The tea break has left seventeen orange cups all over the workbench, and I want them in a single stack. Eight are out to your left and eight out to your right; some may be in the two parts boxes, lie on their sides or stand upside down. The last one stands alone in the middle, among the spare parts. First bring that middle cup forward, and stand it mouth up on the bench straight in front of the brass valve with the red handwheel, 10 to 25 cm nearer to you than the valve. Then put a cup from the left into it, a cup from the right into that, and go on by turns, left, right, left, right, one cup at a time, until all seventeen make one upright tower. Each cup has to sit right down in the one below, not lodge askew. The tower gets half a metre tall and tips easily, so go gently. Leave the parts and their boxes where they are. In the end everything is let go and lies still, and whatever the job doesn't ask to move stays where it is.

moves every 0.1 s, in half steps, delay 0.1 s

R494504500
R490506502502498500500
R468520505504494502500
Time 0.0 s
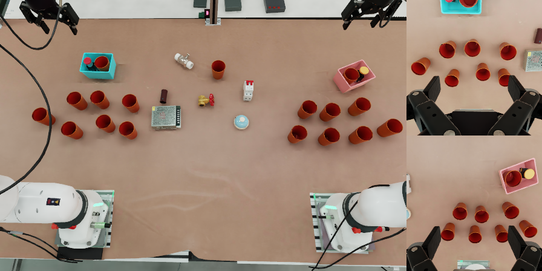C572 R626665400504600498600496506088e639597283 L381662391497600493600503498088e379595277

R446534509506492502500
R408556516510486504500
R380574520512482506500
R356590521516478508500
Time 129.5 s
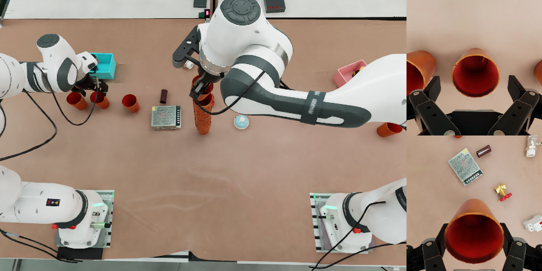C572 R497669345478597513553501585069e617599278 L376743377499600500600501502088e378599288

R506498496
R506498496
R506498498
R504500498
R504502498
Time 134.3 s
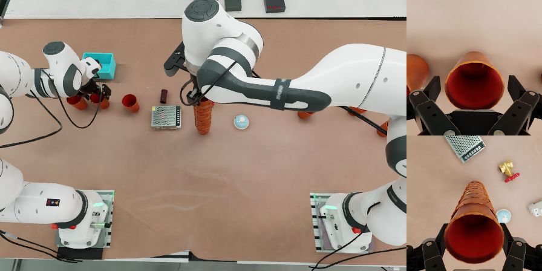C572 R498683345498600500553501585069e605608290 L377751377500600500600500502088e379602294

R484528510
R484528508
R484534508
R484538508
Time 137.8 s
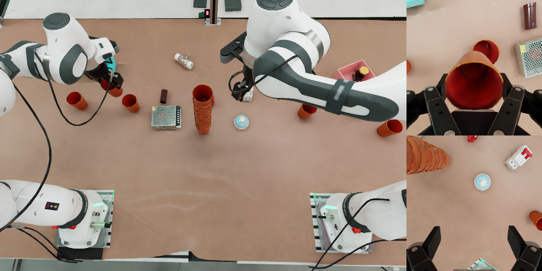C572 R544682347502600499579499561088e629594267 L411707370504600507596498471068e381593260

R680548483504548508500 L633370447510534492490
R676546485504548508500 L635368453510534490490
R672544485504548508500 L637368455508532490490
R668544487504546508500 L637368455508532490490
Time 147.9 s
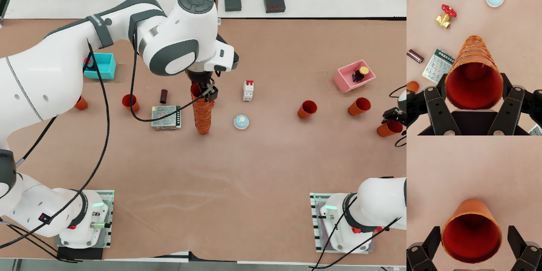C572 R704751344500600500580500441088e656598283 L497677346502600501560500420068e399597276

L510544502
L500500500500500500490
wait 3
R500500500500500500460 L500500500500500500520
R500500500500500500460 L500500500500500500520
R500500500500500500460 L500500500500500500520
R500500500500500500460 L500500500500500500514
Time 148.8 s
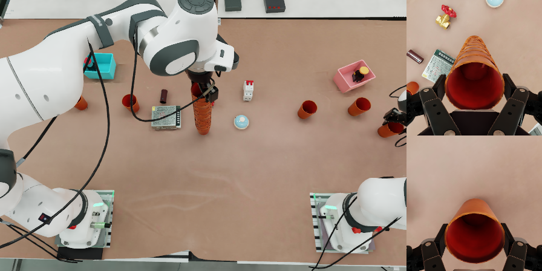C572 R704751344500600500580500441069e656598283 L497677346502600501560500420086e399597276

R500500500500500500460
R500500500500500500460
R500500500500500500460
hold
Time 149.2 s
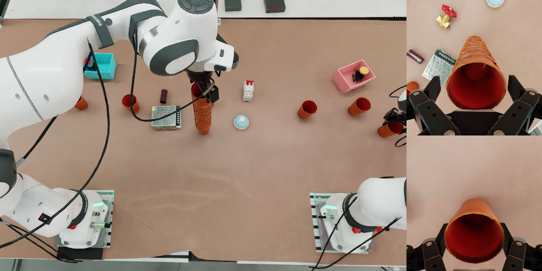C572 R704751344500600500580500441069e656598283 L497677346502600501560500420088e399597276

hold
hold
hold
hold
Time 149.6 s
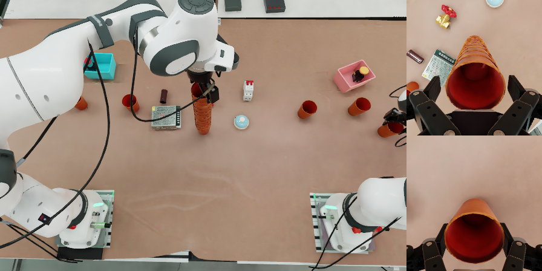C572 R704751344500600500580500441069e656598283 L497677346502600501560500420088e399597276

R500494500 L500494500
R500488500 L500488500
R496462500 L500464500
R492434500 L500440498
R456402499502490500490 L478408504498496500500
R420376498506480498490 L458386509498492502500
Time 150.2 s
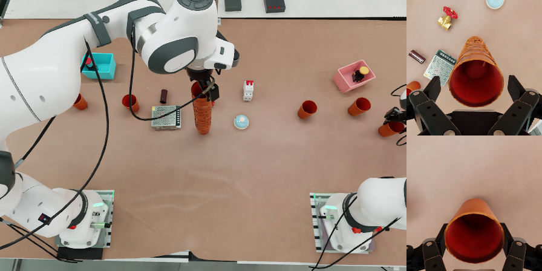C572 R703747344499600499582500442069e654596278 L497671346502600502560501420088e398597274

R374366496510472498490 L410400524496484500500
R338368491512466498490 L371424538496478500500
R316378482512462498490 L345482543494474498500
R310388478512462498490 L335530541492474498500
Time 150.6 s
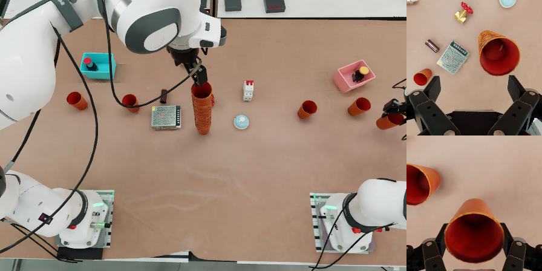C572 R685730347497600501590503457069e648593260 L482657353500600505568503427088e393595270

R316396476512462496490 L343586529490474498500
R322400479512462496490 L362622523492474496500
R326402481514462496490 L380646518494474496500
R326404483514464498490 L390658514494474494500
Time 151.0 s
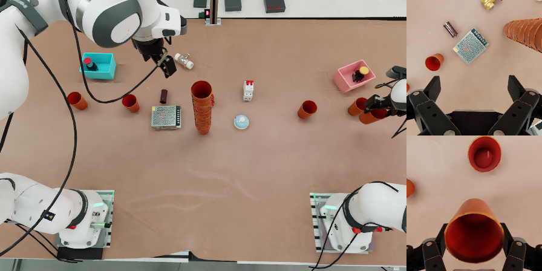C572 R654713346496600505598505482069e643595237 L456672362498600503579503439088e387593264

R324406485514464500490 L396658512496474494500
R326406485512464500490 L398656512496472494500
R328406487512464500490 L398650514496470494500
R330402491512464500490 L400648516496468496500
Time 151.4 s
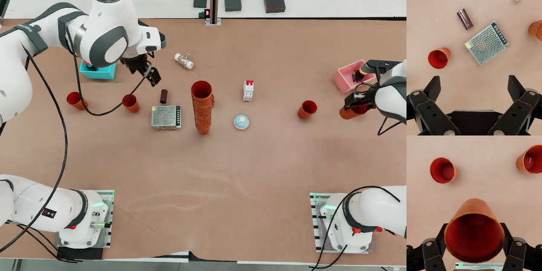C572 R631702345494600508600506501069e645599227 L442693365499600502585502448088e386593264

R332400495512466502490 L404644518496468496500
R332400497510466502490 L410644522496468496500
R332400499510466502490 L420640524496470496500
R332400499508466500490 L427634527496472498500
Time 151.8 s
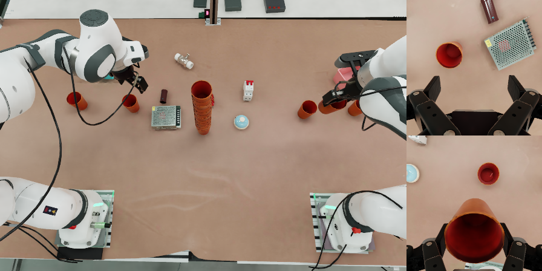C572 R605688344491599512597506523069e648600224 L426713368500600502592501460088e385594268

R330404503508466500490 L440622525498476500500
R328408507506464500490 L450610523498480500500
R324414513504464500490 L460596519498486502500
R322416515502464500490 L466586515498492502500
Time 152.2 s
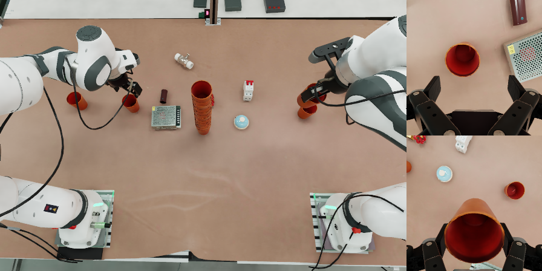C572 R580673342488598516590504543069e648598228 L417729371501600501595499469088e385595277

R320416517502462502490 L474572512498494502500
R320414519502462502490 L480564510
R318414519502460502490 L486552508
R318414519502460500490 L490544506
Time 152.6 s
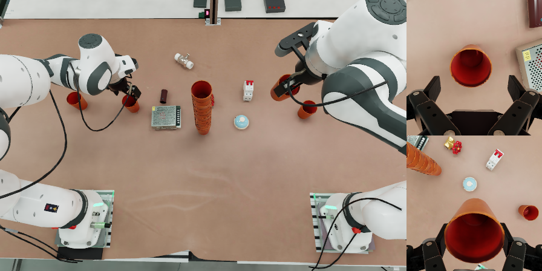C572 R555660342483597516579504561069e643595240 L414738372501600500596499471088e386597283

R318422521504460500490 L494534504
R318430523504462498490 L494528502
R327448527506464496490 L494520502
R333464529506468496490 L494516502
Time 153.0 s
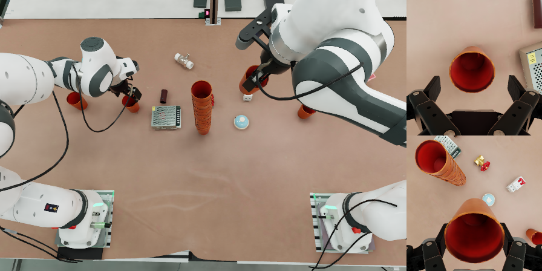C572 R529649341479597514565503576069e635593255 L414741372501600500596499471088e386598286

R349482529506472498490 L494514502
R361494527506476498490 L494514502
R385510526504486498490 L494514502
R402520522504494498490 L496514502
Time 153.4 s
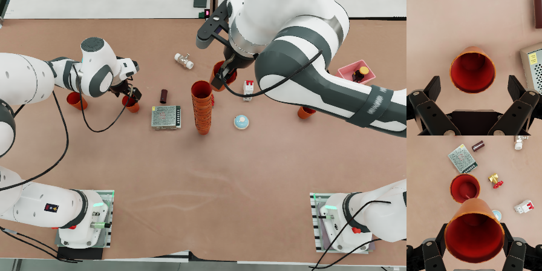C572 R508647342477597512553502585069e625595269 L414741373501600500596500471088e386598287

R430530521 L498510502
R450536519 L502506500
R468532517504506498490 L504502500
R478528518506508500490 L504498502
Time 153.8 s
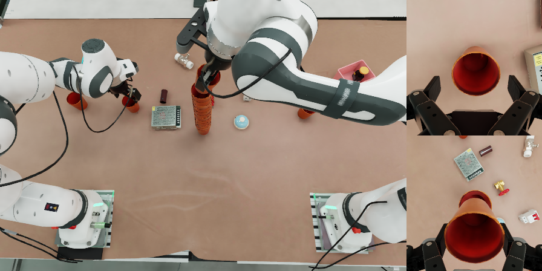C572 R501653342478597510550503587069e619597276 L413743372500600500596500472088e386599288

R480518516508508502490 L504496502
R482512516508508502490 L502496502
R486508514508508502490 L500496504
R488508512508508500490 L500496504
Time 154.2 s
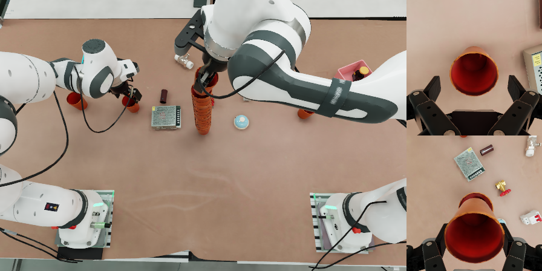C572 R500654343478597509550503587069e619598277 L414743372500600500596500472088e386599288

R488508512508508500490 L500496504
R488508512508508500490
R488508514508508500490
R488506510506506502490
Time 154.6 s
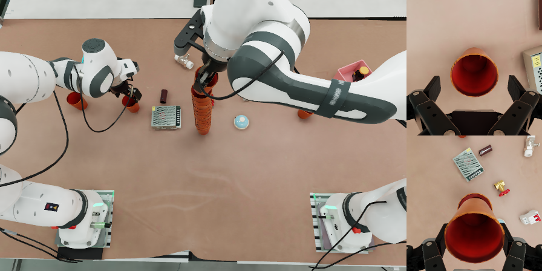C572 R499655344478597512552501586069e618598277 L414742373500600500596500472088e386599288

R492506506
R498504504
hold
hold
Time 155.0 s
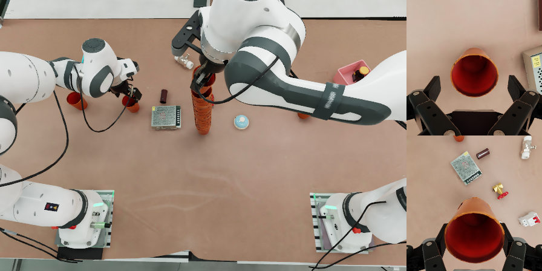C572 R498656344478597513553501585069e618598277 L414742373500600500596500472088e386599288

R504498500
R504498500
R504498500
R504498500
R504498500
R504498500
R504498500
R504498500
R504498500
R504498500
R504498500
R502498500
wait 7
R498504498 L500504502
R494506496 L502510504504500500500
R492506496 L502514506
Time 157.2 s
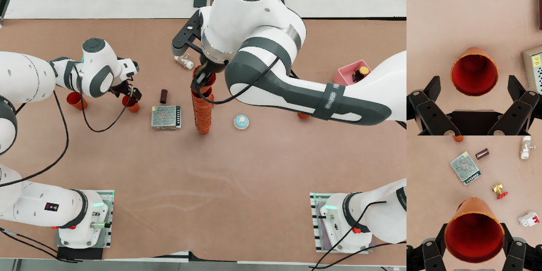C572 R498656344478597513553501585069e618598277 L414742373500600500596500472088e386599288

R492508496 L502520506
R492510496 L504526504
R492510496 L504526504
R494512496 L502528504
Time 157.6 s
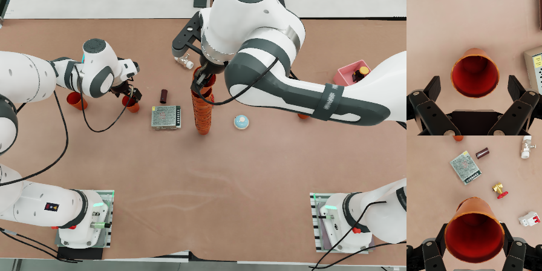C572 R498657344478597513553501585069e618598277 L414744373500600500596500471088e386600289

R496512494 L502530504
R496510494 L502526504
R498510494 L502526504
R498510494 L502528504
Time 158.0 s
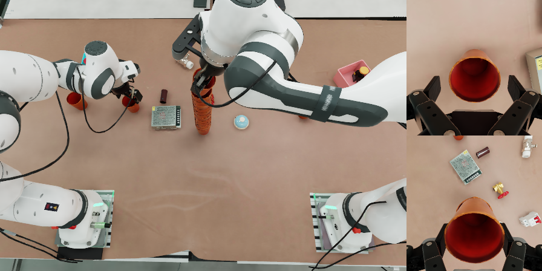C572 R498659344478597513553500585069e618598277 L414746373500600500596500471088e386600291

R498508494 L502524504
R500508496 L502526504
R500510496 L502528504
R500508496 L502526504
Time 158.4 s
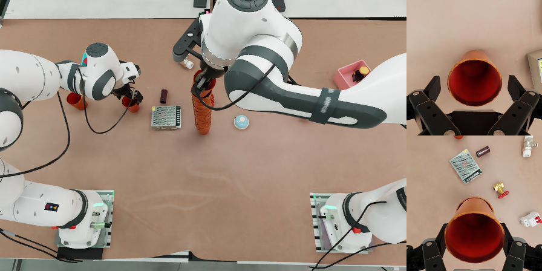C572 R499660344478597513553500585069e618598277 L414748373500600500596500471088e387601292

R498510498498500496490 L502520502
R496512500494500492490 L502516502
R494512502494500490490 L502512502
R490516504490500488490 L502510502
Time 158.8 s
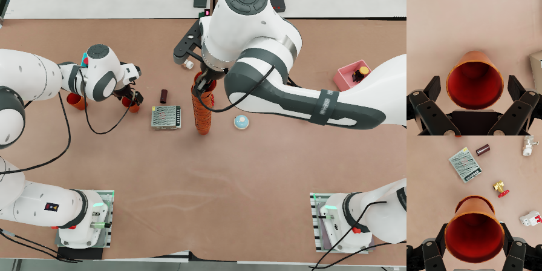C572 R500662343480597513552499585069e618598277 L414750373500600500596500471088e387602293

R482518506488500486490 L502510500502498498500
R474516508488500488490 L500510498
R468520507488502486490 L500508494
R468522509486502486490 L500504494498500500500
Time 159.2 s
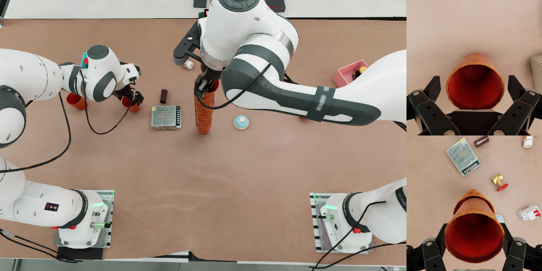C572 R501664343487599510552499585069e615600280 L413751374500600501596500472088e387602294

R468520507486502486490 L500500492
R468520507486502486490 L502498494
R470520509486502486490 L502496494
R472520507488502486490 L502496494
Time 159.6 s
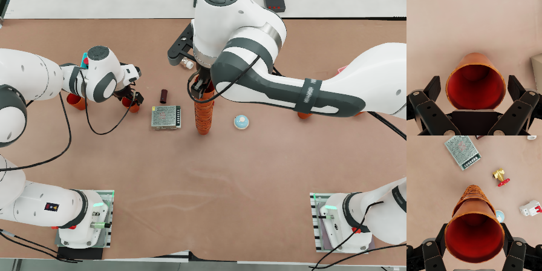C572 R500666344493600505552499585069e611604285 L414751373500600501596500472088e387602294

R472520509490502488490 L500496494
R472520509490502490490 L500496496
R474520510490502490490 L500496496
R476520510492502490490 L500496496
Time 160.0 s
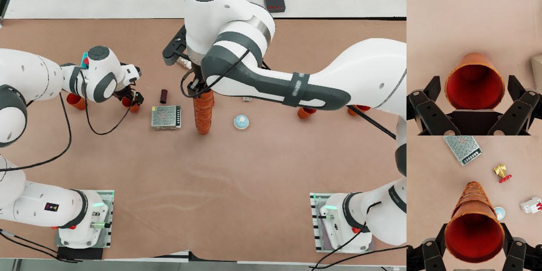C572 R499668344497600503552500585069e607607288 L414751373500600501596500471088e387602294

R478524508494502492490 L500496496
R478526506494502494490 L500496498
R482526504496502496490 L500496498
R486526504 L500496500
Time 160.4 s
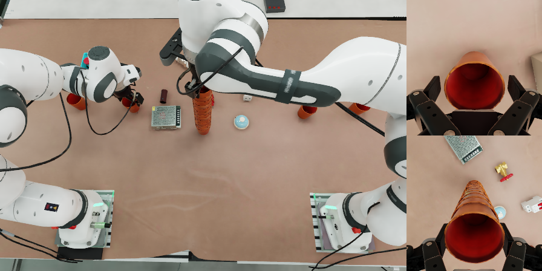C572 R497669345498600501552500586069e604609290 L414752373500600500596500471088e387602294

R486530504 L500496500
R486532504 L500496500
R486538504 L500496500
R486544504 L500496500
R500500500500500500490 L500500500
R500500500
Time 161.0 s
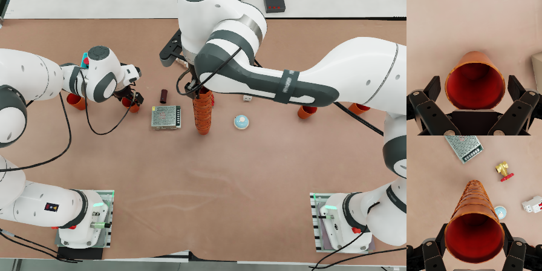C572 R497670345499600501552500586069e604609290 L413751373500600500596500471088e387602294

hold
hold
hold
R500504500
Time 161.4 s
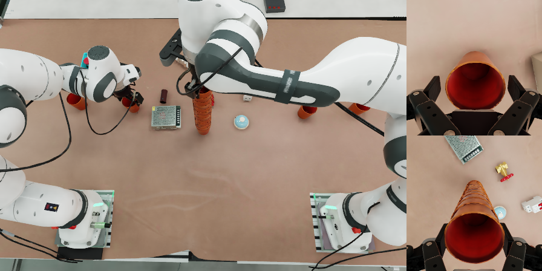C572 R498670345498600501552500586069e604609290 L413751373500600500596500471088e387602294

R500506500
R500506500
R500504500
hold
hold
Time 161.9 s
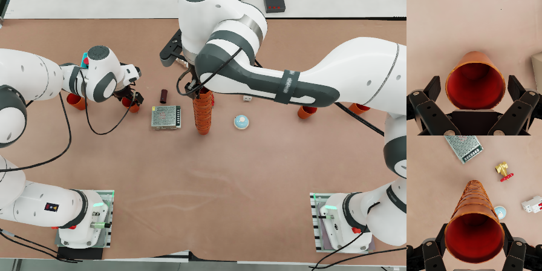C572 R498670345499600501552500586069e604609290 L413751373500600500596500472088e387602294

hold
R500502500500500500520 L500502500500500500460
R500502500500500500520 L500502500500502500460
R500502500500500500520 L500502500500502500460
R500500500500500500514 L500502500500502500460
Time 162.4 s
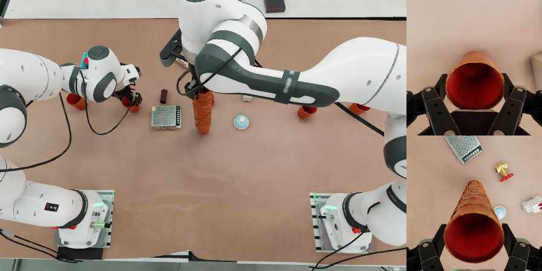C572 R498670345499600501552500585088e604609290 L413751373500600500596500472067e387602294

R498498498 L500502500500502500460
R498498496 L500502500500502500460
R498498496 L500502500500502500460
R498498496
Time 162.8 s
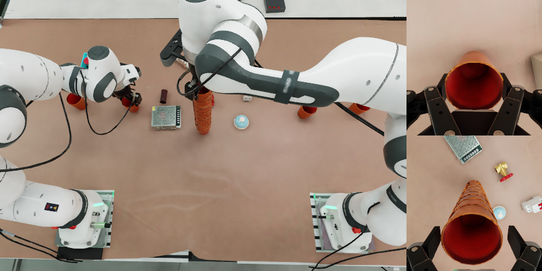C572 R498670345499600501552500585088e605609290 L413751373500600500596500472067e387602294

R498498496
R498498496
hold
R500494498 L500496500
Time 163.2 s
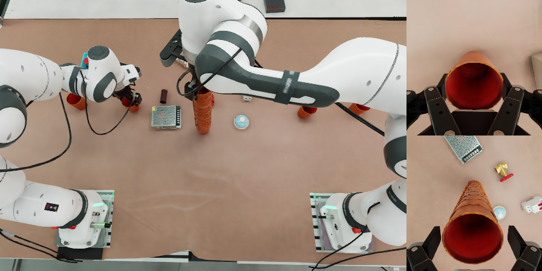C572 R498670345498600501552500586088e605609290 L413751373500600500596500471067e387602294

R500488500 L500490500
R500464500 L502466500
R500442500 L502440500
R522408502498504498500 L518398494502504498490
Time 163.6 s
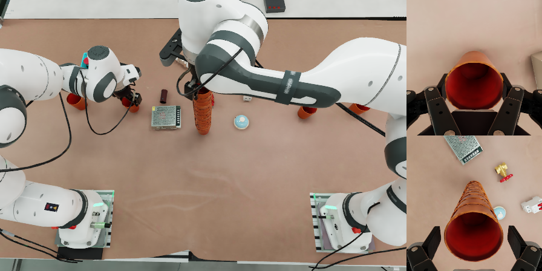C572 R497667345498600502552499586088e605608290 L413750373500600500596500471067e387601292

R542384507496508498500 L534360491504510498490
R592398518496516498500 L558330483508516496490
R632424527496524500500 L574314475510520496490
R665476529496528498500 L585310470510524494490
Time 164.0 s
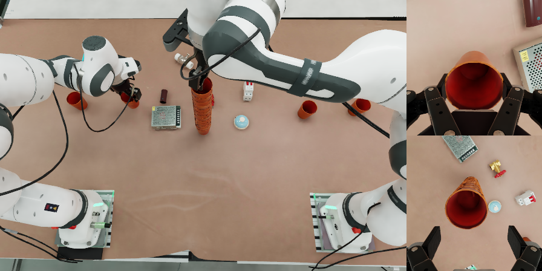C572 R505652347497600502556500583088e609605287 L420732371502600502594499465067e386597280

R690520528496530496500 L587314466510524494490
R688566522498530496500 L587320468510524494490
R680598517498530498500 L585324470510524494490
R668622511500528498500 L587328472510524494490
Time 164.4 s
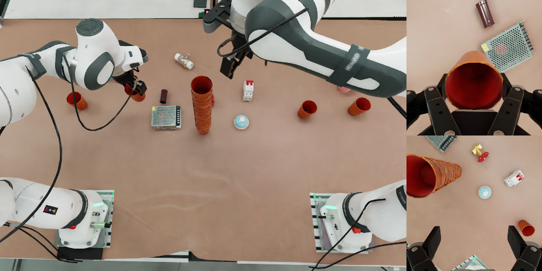C572 R531656353499600500569501572088e622598278 L434706366506600506588498452067e384593262

R658632509500528498500 L587328474508524494490
R648632507500528500500 L588328476508524494490
R640628507500528502500 L588328476508524494490
R636624509500526502500 L588328478508524494490
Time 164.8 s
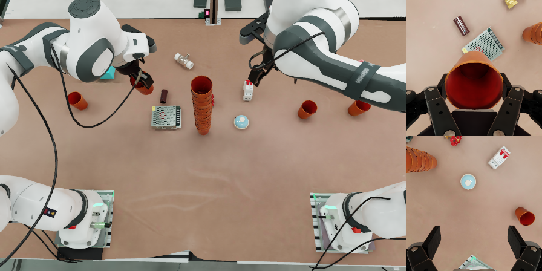C572 R554676357501600500580499560088e631594267 L447682361511599510581497441067e382593252

R634620511500526502500 L588328478508522494490
R632616511500526502500 L592330476508522496490
R628614512500526504500 L594334476508522496490
R624612514502526504500 L607350472508522496490
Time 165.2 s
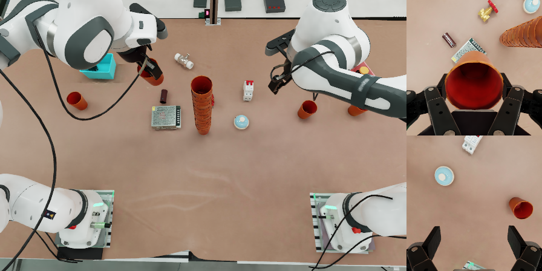C572 R575696359501600499588499547088e635593263 L461658356515598513573498431067e382593249

R622612514502526504500 L615366470508522494490
R618608516502524502500 L623402472506520496490
R616604516500524502500 L629432474504518496490
R602598520500520502500 L622466482502512498490
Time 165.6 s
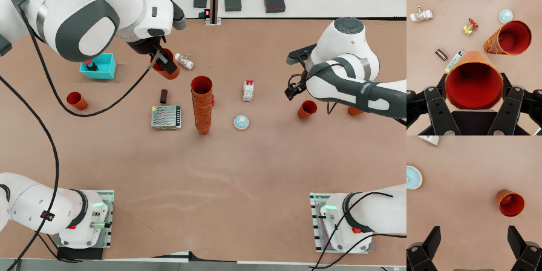C572 R598716361500600500595500531088e637593264 L480640347521597516561500421067e384593251

R592596524500518500500 L614488488500508498490
R573592527500514500500 L594506496
R561590529498510500500 L580516504
R545582529 L556524513502492502490
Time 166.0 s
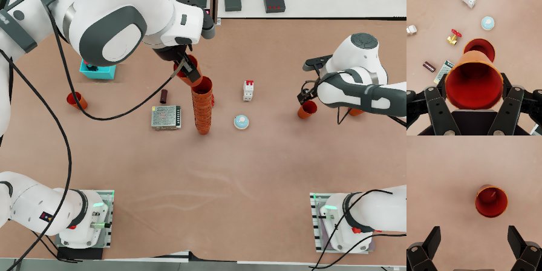C572 R611729362499600500598501520088e637593269 L493643342523597512556497417067e387593255

R537574529 L538526519504490502490
R523564526500494496500 L522522524506490504490
R516558524500492496500 L509520528508490504490
R506546520500492496500 L504514526508490504490
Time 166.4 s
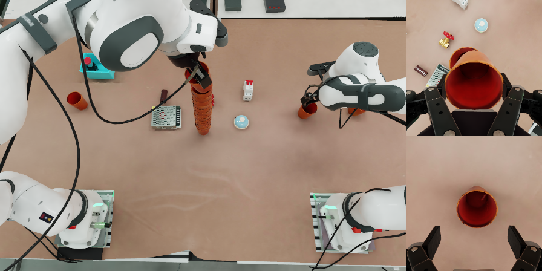C572 R615737363499600500598501519088e637594275 L497647341523597511556496417067e389593258

R502540520500494498500 L500508524508490504490
R500528520500494498500 L500504522508490504490
R500522518500494498500 L500500522508490502490
R500516518500494498500 L500498522510490502490
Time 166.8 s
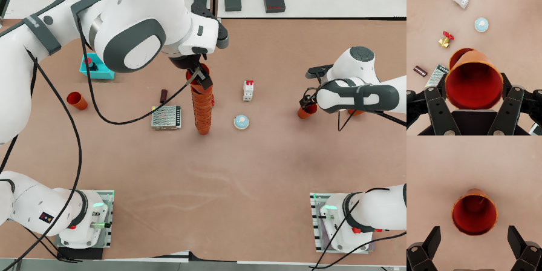C572 R616741363499600500598501519088e637595279 L497648342523597511556496417067e389593258

R500512518500494498500 L500498522508490502490
R498510518500494498500 L498498522508490504490
R498510518500492498500 L498496518506490504490
R498510518500492498500 L500498514504494502490
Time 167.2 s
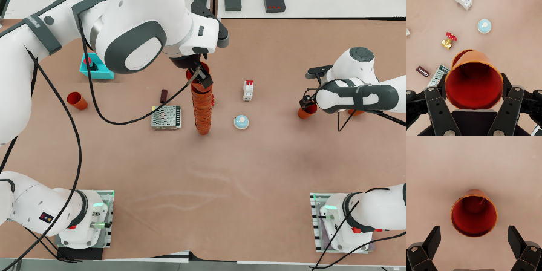C572 R616742364499600500598501519088e637596280 L497648343522597514559499419067e389593258

R498508516498494498500 L502498510
R498506516 L502498508
R496502514 L502498506
R498500508 L502498504
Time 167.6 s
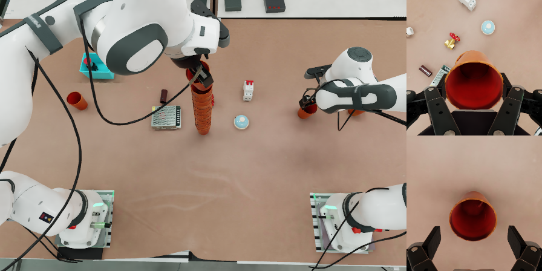C572 R616743365500600500598500522088e637596282 L497648344521597515560500420067e389593259

L502496504
R500498496 L500496502
R500496494 L500496502
R500496492
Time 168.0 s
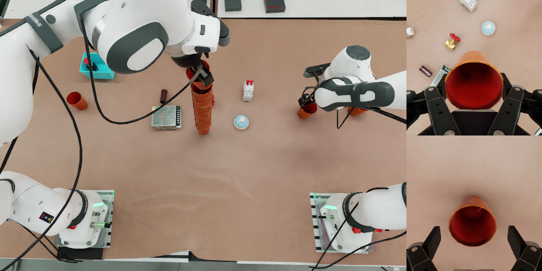C572 R616743366500600500598500522088e636597283 L497648345521596515560499420067e390593259

R500496494
R500496496
R500494498
R500494498
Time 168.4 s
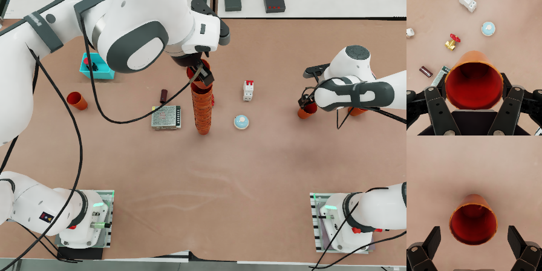C572 R616743366500600499597500522088e636597283 L497648345521596515560499420067e390593259

R500494498
R500496498
R500496498
R500496498
R500496498
R500496498
R500496498
R500496498
R500498496
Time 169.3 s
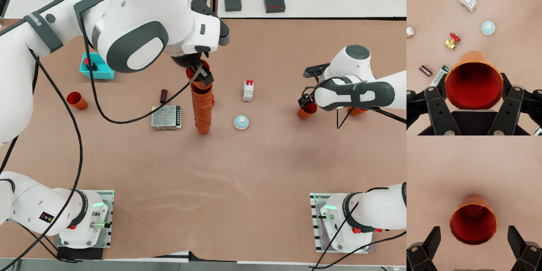C572 R616743366500600499597500522088e636597283 L497648345521597515560499420067e390593259

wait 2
R502502496
R502502496
R500506500502500500500 L500502500
R500512502 L500506500
R498514506504500500500 L500506500
